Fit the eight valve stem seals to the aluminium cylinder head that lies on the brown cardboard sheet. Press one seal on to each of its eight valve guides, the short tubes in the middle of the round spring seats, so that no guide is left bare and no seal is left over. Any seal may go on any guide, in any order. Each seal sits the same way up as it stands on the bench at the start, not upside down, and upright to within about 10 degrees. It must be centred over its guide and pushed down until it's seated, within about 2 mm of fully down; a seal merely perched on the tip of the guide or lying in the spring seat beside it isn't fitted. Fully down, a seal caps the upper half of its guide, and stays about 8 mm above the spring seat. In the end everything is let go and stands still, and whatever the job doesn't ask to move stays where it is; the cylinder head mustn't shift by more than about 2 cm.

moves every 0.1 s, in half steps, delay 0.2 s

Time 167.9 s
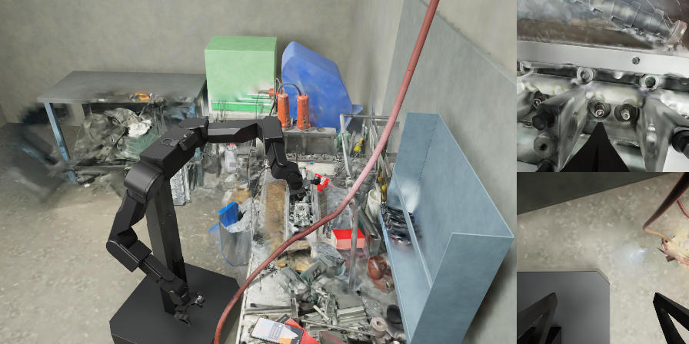C534 R428889522541590484464500407100e346803548 L545773588526596512506511401000e512705644

L500524500
L498530501
L501524502
L503514503
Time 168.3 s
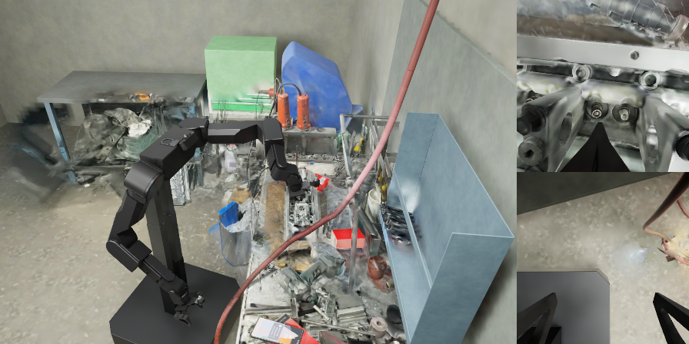C534 R428889522541590484464500407100e346803548 L545775588525596512505511401000e512707644

L504510505
L504510505
L504510505
L504510505
L501508504
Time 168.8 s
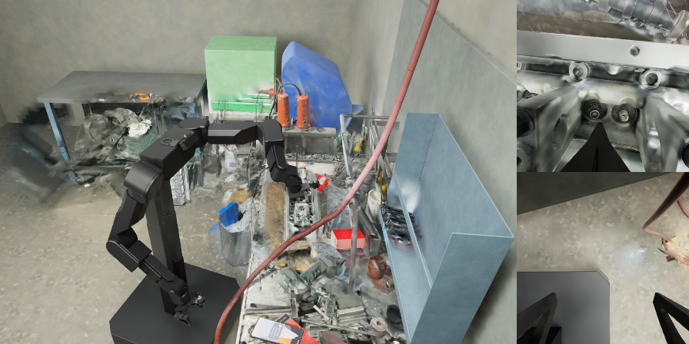C534 R428889522541590484464500407100e346803548 L544776587525596512505511401000e512708643

L503506503
hold
hold
hold
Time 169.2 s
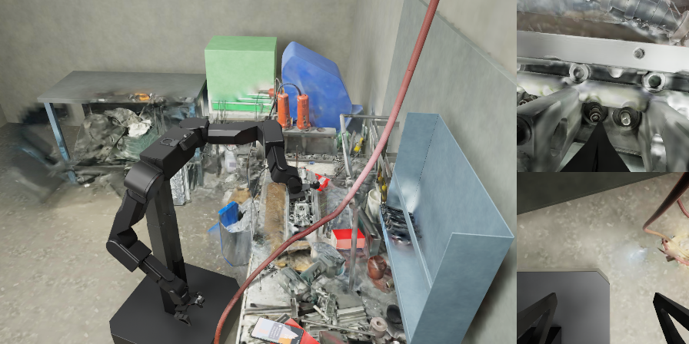C534 R428889522541590484464500407100e346803548 L545777588525596513506512401000e512709643

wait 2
L503504501
L505508502
L505510502
L503510501
L503508501
L501510502
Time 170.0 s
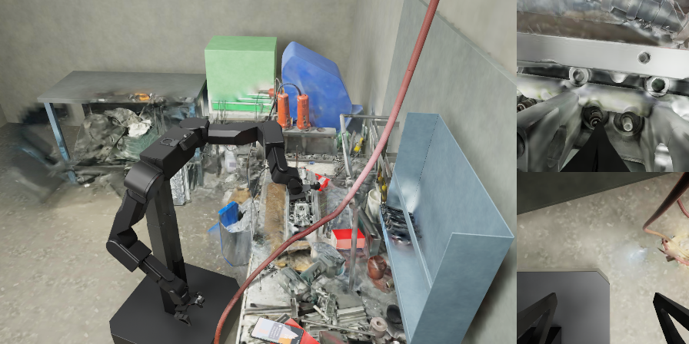C534 R428889522541590484464500407100e346803548 L545778588525596513506512401000e512710643

L502510506
L503508507
L504508509
L504508509
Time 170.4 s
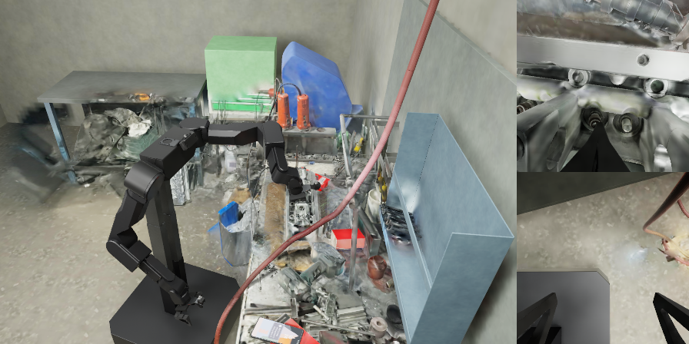C534 R428889522541590484464500407100e346803548 L546779588525596513506511401000e512711643

L504508511
L505506513
L506506517
L509504518
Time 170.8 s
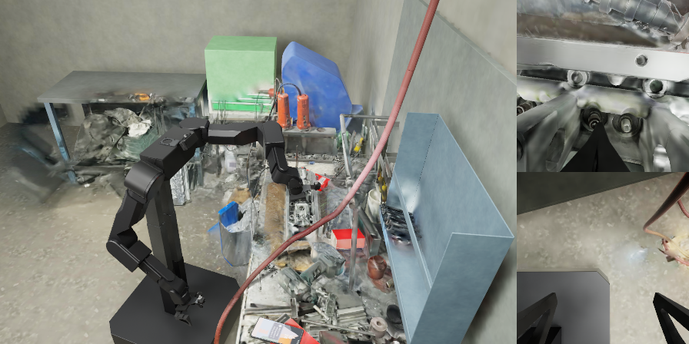C534 R428889522541590484464500407100e346803548 L546779588525596512506511401000e512711644

L507502519
L507500519
L506500517
L509502518
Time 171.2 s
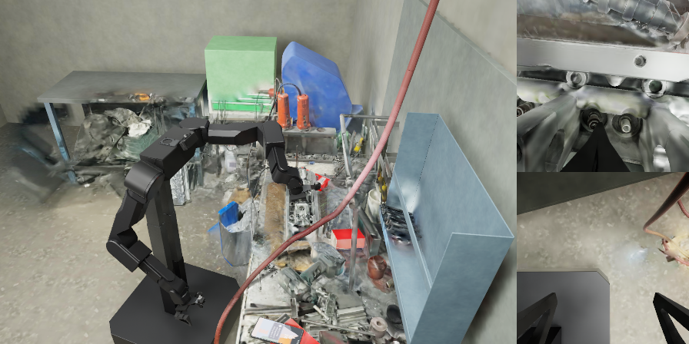C534 R428889522541590484464500407100e346803548 L546779588525596512505511401000e512711644

L509502518
L506500517
L507500519
L506500517
L506502517
L506500517
L506498517
L504496511
L503490507
L502484506
L503476501
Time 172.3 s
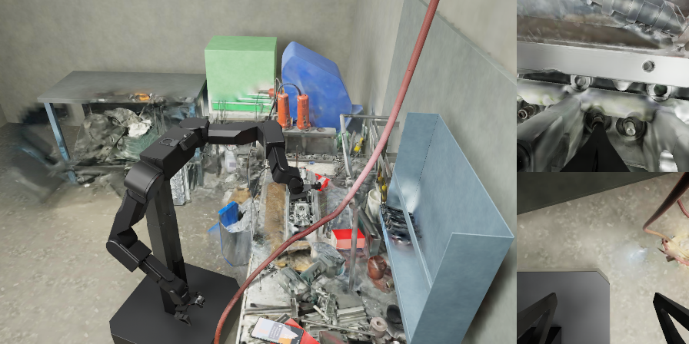C534 R428889522541590484464500407100e346803548 L547779589525596513505512401000e513710644

L504466494
L497452486
L487446483
L488460485
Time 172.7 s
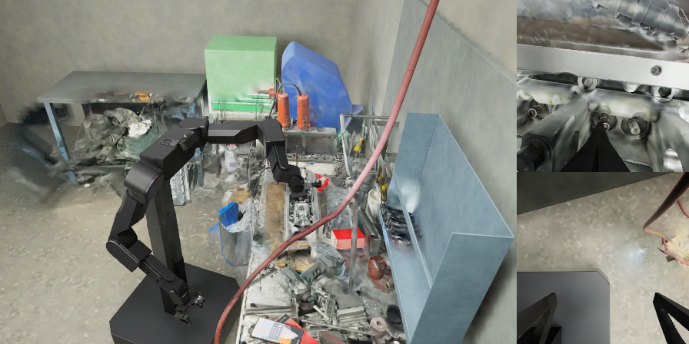C534 R428889522541590484464500407100e346803548 L547776591525596514506513401000e512708645

L490478485
L489490487
L489492487
L489492487
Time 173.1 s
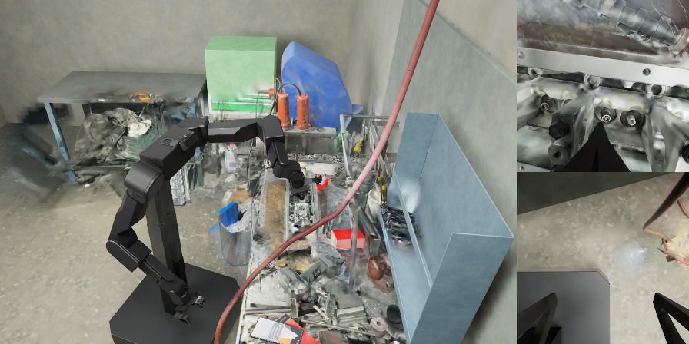C534 R428889522541590484464500407100e346803548 L547771590526596514508512401000e512704645

L493490488
L496490491
L499492496
hold
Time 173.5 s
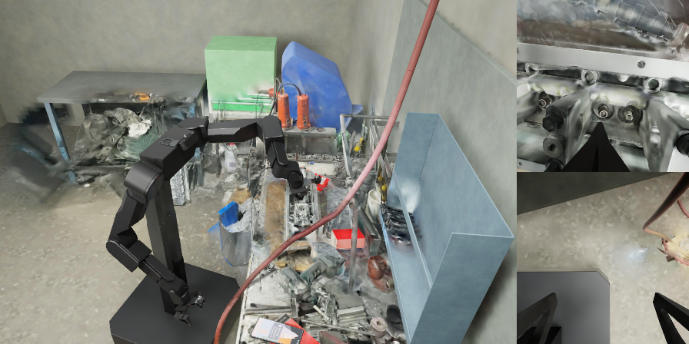C534 R428889522541590484464500407100e346803548 L546771589525596513506512401000e512704644

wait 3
L501512497
L502526493
L500524496
L497536497
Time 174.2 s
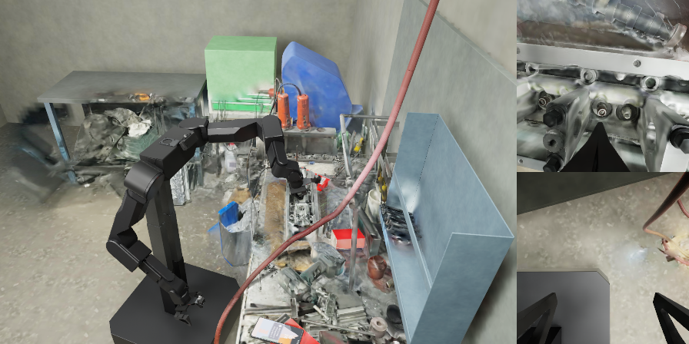C534 R428889522541590484464500407100e346803548 L546770589526596513506512401000e511704644

L502532499
L501534497
L502526499
L504520500
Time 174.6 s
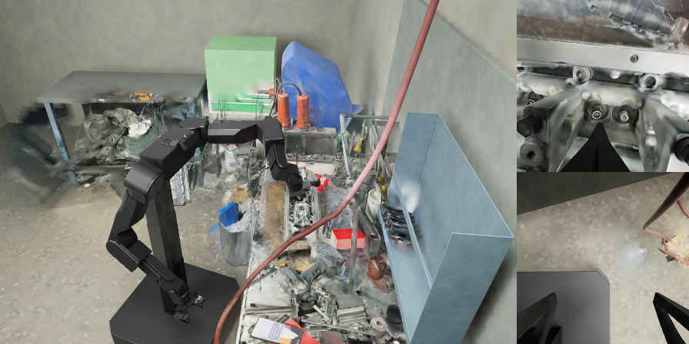C534 R428889522541590484464500407100e346803548 L545775588525596512506511401000e512707643

L504520500
L503522501
L501522502
L503518501
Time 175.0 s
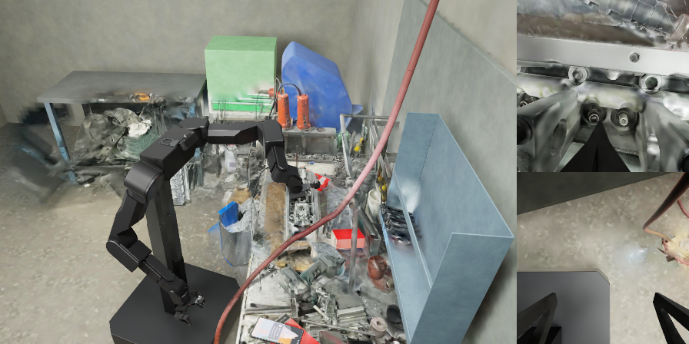C534 R428889522541590484464500407100e346803548 L545777587525596513506511401000e512709643

L503516503
L505516507
L505512509
L506510510
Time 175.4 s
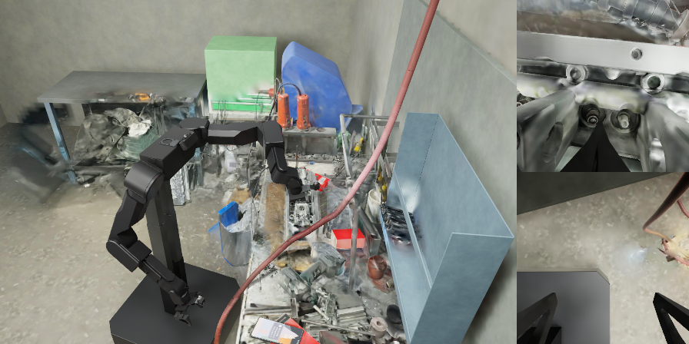C534 R428889522541590484464500407100e346803548 L545778587525596513506512401000e512710643

L505512509
L505512507
L505512507
L505512507
L505512507
L502510506
L503510507
L502510506
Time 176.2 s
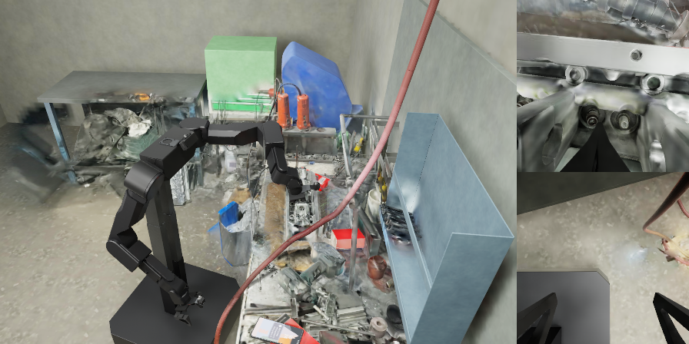C534 R428889522541590484464500407100e346803548 L545778587525596512505511401000e512710643

L502508506
L503506503496498501500
L504502500492498501500
L505504502489498500500
L505502502489500500500
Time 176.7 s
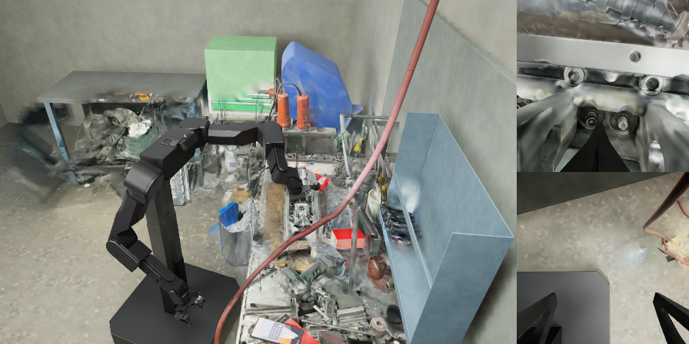C534 R428889522541590484464500407100e346803548 L545779587525596510505509401000e513711644

L502502506494500500500
L500500504
L500500506
L501500508
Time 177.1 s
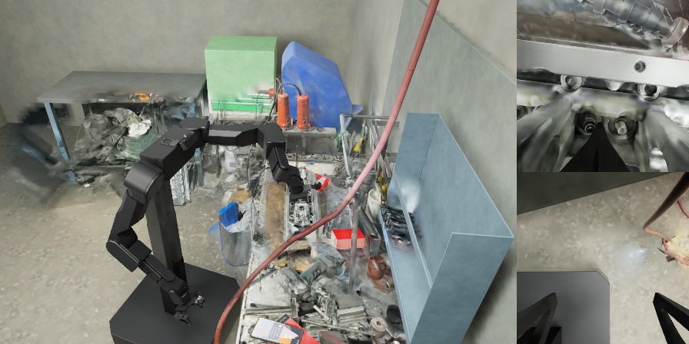C534 R428889522541590484464500407100e346803548 L547779587525597505506504400000e513715647

L501500508
L501500508
L501500508
L501500508
L500500506
L500500504
L500500506
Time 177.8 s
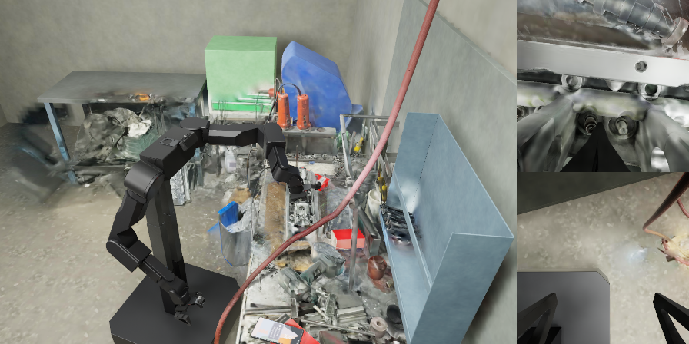C534 R428889522541590484464500407100e346803548 L547779587525597505506503400000e513715648

L500500504
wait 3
L500500496
L501498491501500497500
L499498487500500496500
L497498482500500494500
L495500482
L494500483
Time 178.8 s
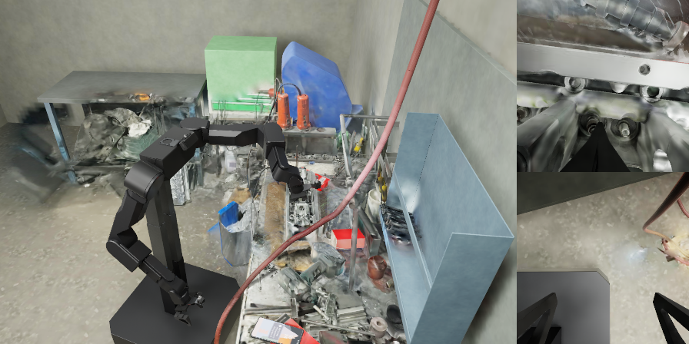C534 R428889522541590484464500407100e346803548 L547779588527596506507504400000e513715648

L492500484
L492500484
L494500483
L494500485
L492500484
L493500488
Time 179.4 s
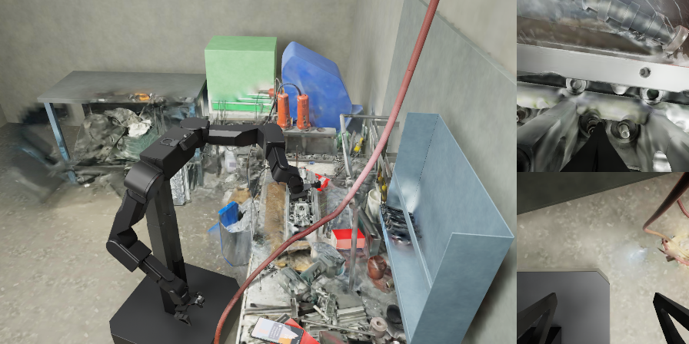C534 R428889522541590484464500407100e346803548 L548779588528596506508504400000e513715648

L497500493
L498498494
L499498496
L499498496
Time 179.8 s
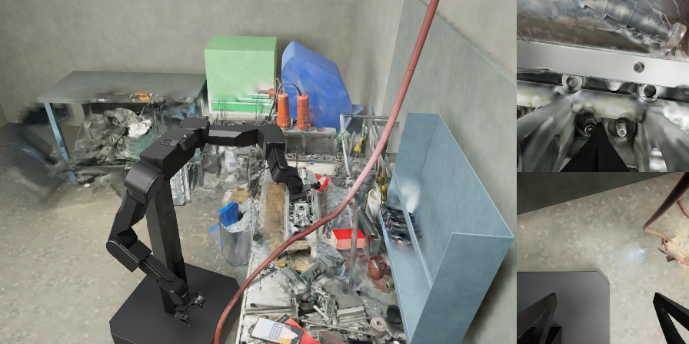C534 R428889522541590484464500407100e346803548 L547779587528596506507504400000e513716647

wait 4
L502498499500500500512
L502500499500500500512
L501500504500500500510
L504500509
L507500512
L505500513
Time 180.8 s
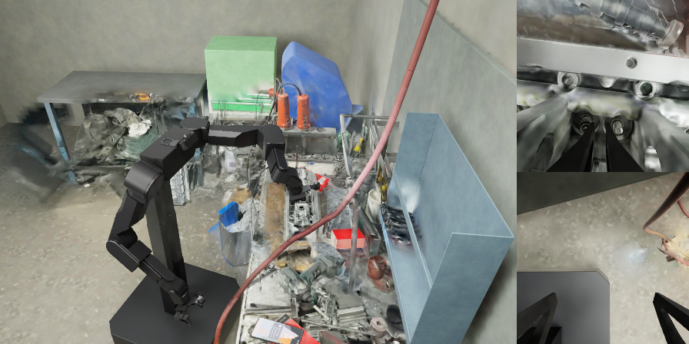C534 R428889522541590484464500407100e346803548 L547779586528596505506504400011e513716646

L504498511
L504498511
L507498512
L507498512
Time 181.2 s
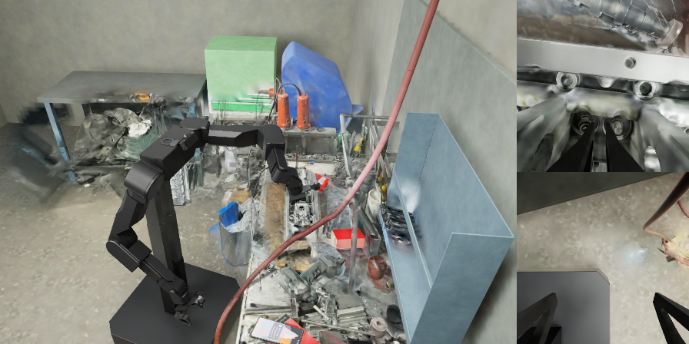C534 R428889522541590484464500407100e346803548 L547779586528596505506503400011e513716647

L504498511
L504498509
L502498506
L501498504
L501498504
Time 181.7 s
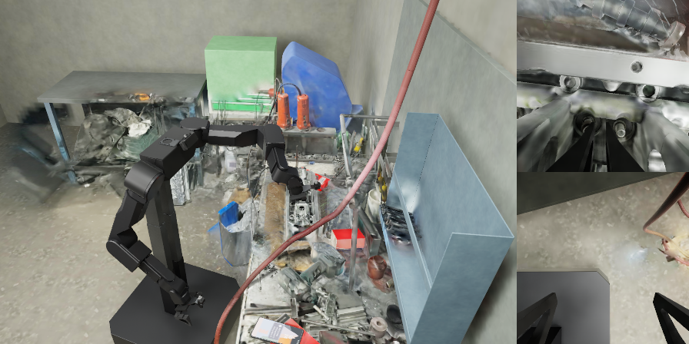C534 R428889522541590484464500407100e346803548 L547779587528596505506503400011e513716647

L501498504
L501498504
hold
L501500502504500499500
L501500502506500500500
L501502502509500501500
L501500502509500501500
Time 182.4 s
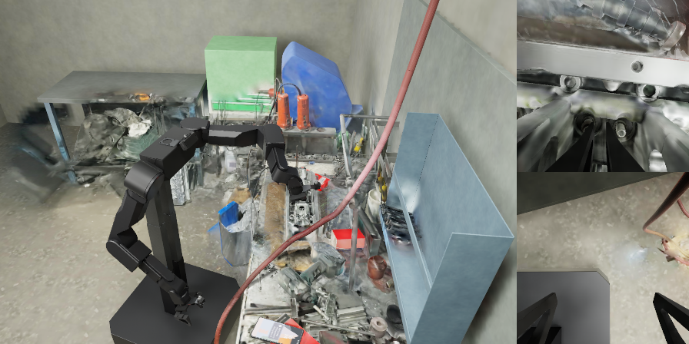C534 R428889522541590484464500407100e346803548 L547780587528596506506504400012e513716647

L503500503508500499500
L503500503508500499500
hold
L504502499
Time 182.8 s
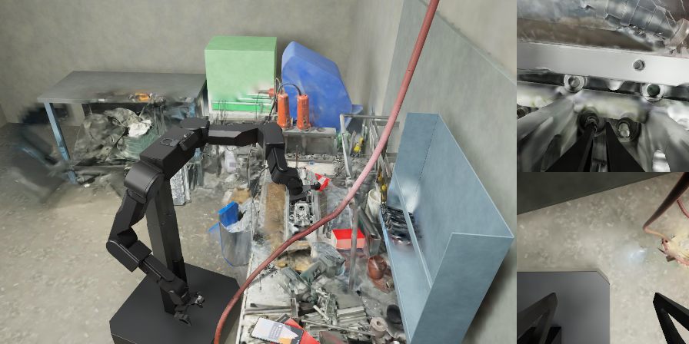C534 R428889522541590484464500407100e346803548 L547779588528595510505509401012e513713645

L503500497
L503502497
hold
hold
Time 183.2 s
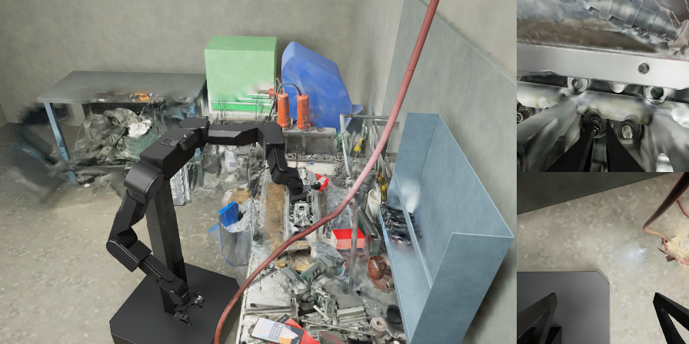C534 R428889522541590484464500407100e346803548 L547779588528595511506510401012e513712645

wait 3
L499496496
L497494497
L494490496
L496484495
L493474494
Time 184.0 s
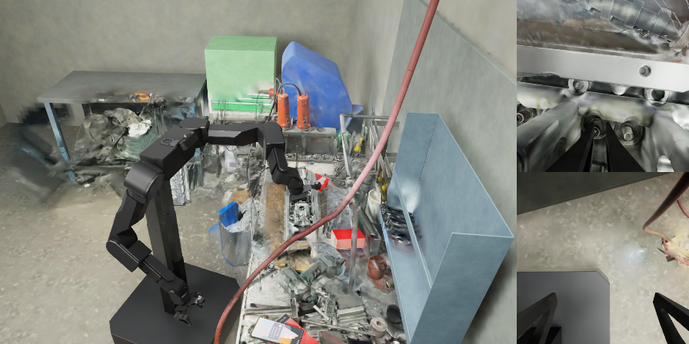C534 R428889522541590484464500407100e346803548 L548779589528595512506511401012e513712644

L493464492
L491456488
L489456489
L489472489
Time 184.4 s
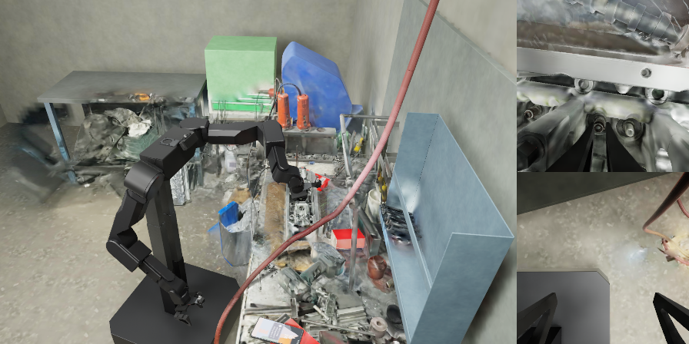C534 R428889522541590484464500407100e346803548 L548776589528595513507511401012e512709644

L489484489
L488494492
L489494489
L490494491
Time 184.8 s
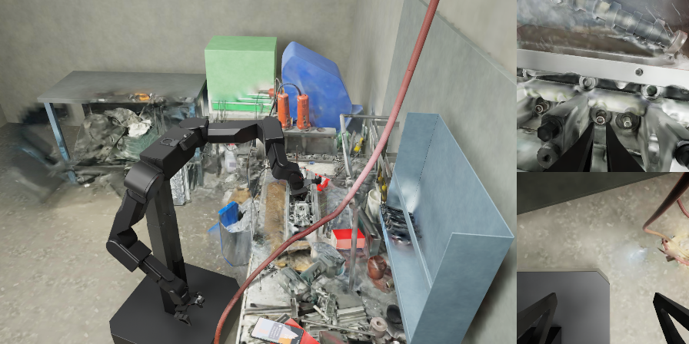C534 R428889522541590484464500407100e346803548 L548772589529595513507511401012e512706644

L490494491
L492494490
L495494491
L498494494
L499494498
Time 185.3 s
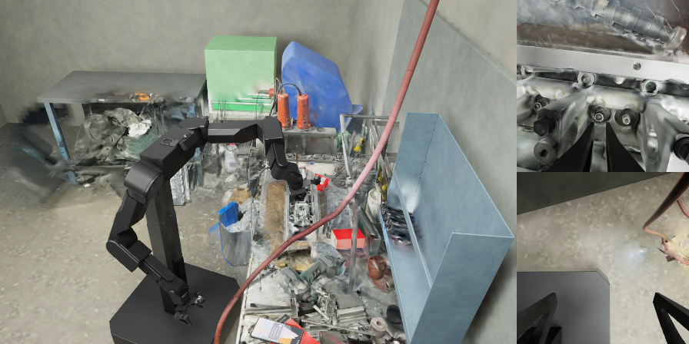C534 R428889522541590484464500407100e346803548 L546772588528595513506511401012e512706644

L499496498
hold
hold
hold
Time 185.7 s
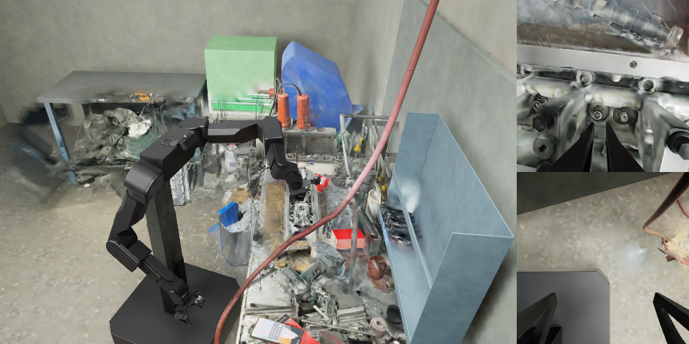C534 R428889522541590484464500407100e346803548 L546772588529595512506511401012e512706644

L501488497500500500512
L500474496500500500512
L502448495499500498508
L500434496
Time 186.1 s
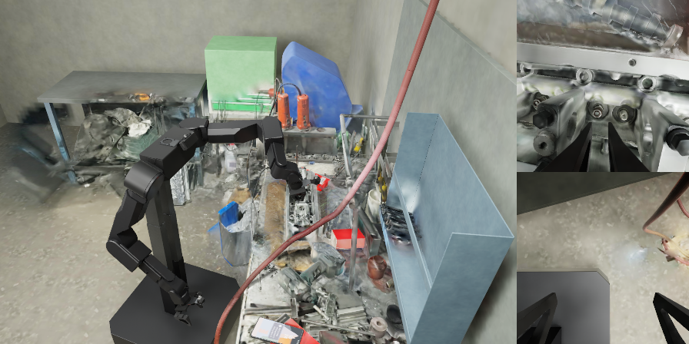C534 R428889522541590484464500407100e346803548 L546771588528595512506511401019e512704644

L501422502
L500420506
L506438532
L508460553
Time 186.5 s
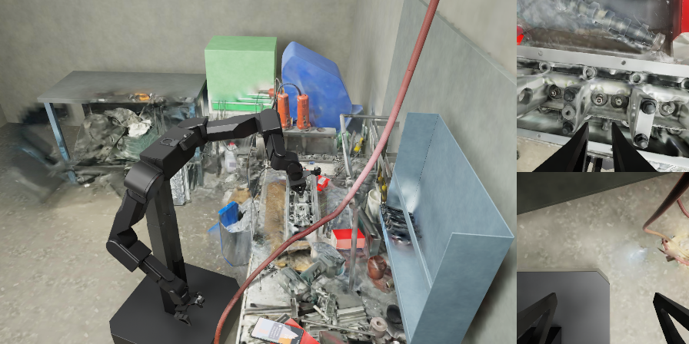C534 R428889522541590484464500407100e346803548 L545757587527596511507510401023e509694644

L509490578
L516500590499498498500
L513504583
L511504577497504499500
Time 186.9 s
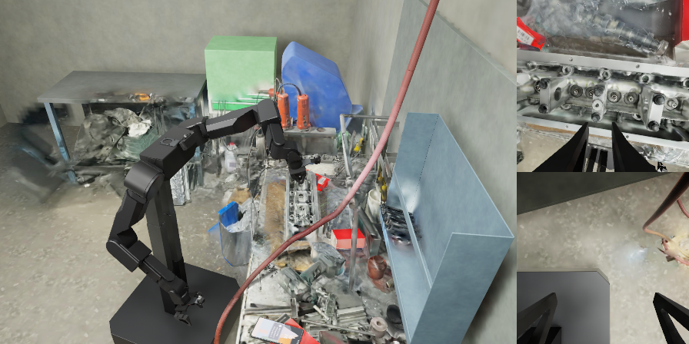C534 R428889522541590484464500407100e346803548 L546750596529595511506510401023e507687652

L511500577497504497500
L512502586497502497500
L508502559
L509502557497502499500
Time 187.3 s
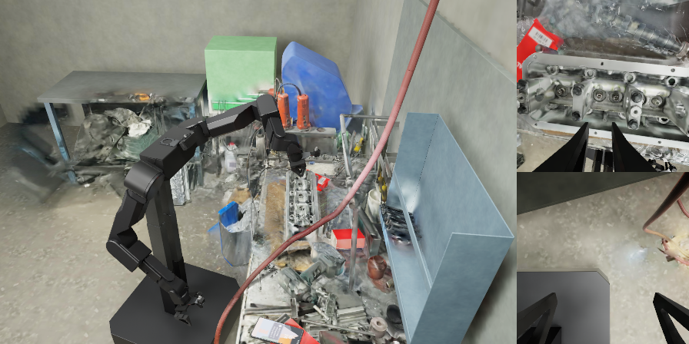C534 R428889522541590484464500407100e346803548 L547750610529595508504507400023e505688667

L509502563497506497500
L513502589494500496500
L511502568
L508504559497502499500
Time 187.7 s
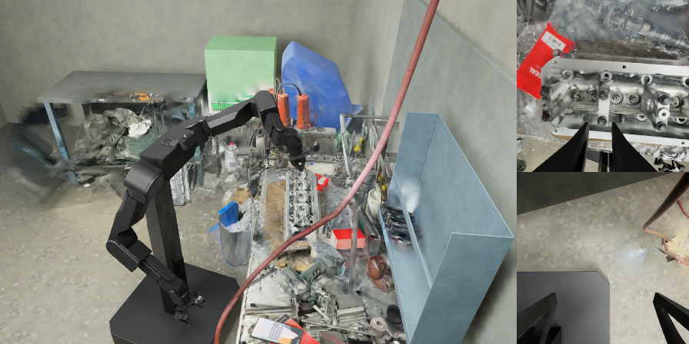C534 R428889522541590484464500407100e346803548 L548750620530595504501504400023e502689679

L510500560497506497500
L510500588494500496500
L509504569
L506506560497502499500
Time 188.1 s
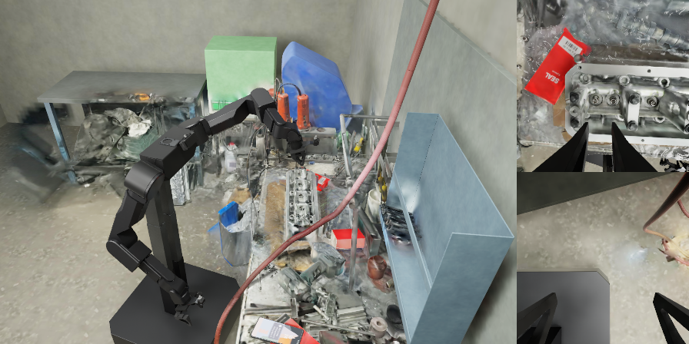C534 R428889522541590484464500407100e346803548 L550750632531595500499500400023e497690691

L510504560497506497500
L510504588495500498500
L509506569e471526552
L517510560497498499500e477528541
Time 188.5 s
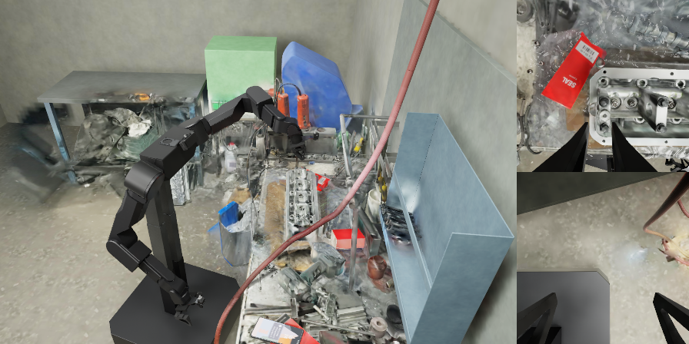C534 R428889522541590484464500407100e346803548 L551750643533594496497496400023e492692702

L526520556493502498500
L531532582494498500500
L525526572496494501500
L533528558498494501500
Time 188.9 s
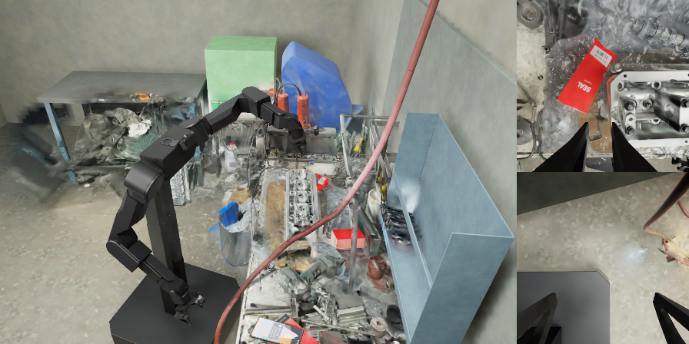C534 R428889522541590484464500407100e346803548 L554750653534594491493493400023e486696710

L545536549497500499500
L554546563496498500500
L536534555
L539534558498492501500
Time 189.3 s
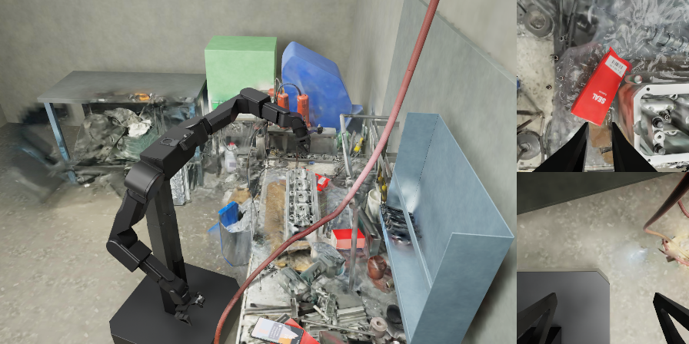C534 R428889522541590484464500407100e346803548 L560754661535593487491490401023e484699714

L547538551496500500500
L555550560494498502500
L538538550499494503500
L540534545498494501500
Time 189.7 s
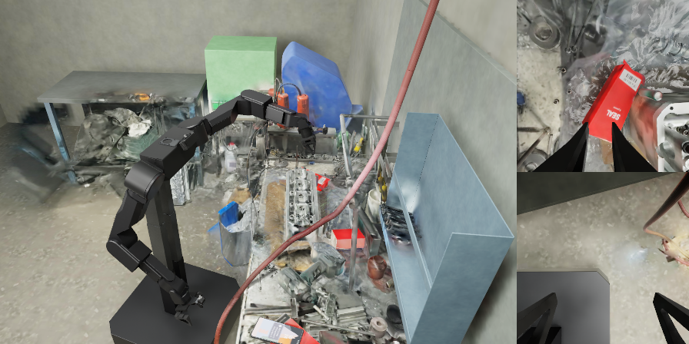C534 R428889522541590484464500407100e346803548 L568759669536592484489487402023e485702714

L548536537496502500500e520526486
L555550554496498501500e528534479
L536540550
L536540549500494500500
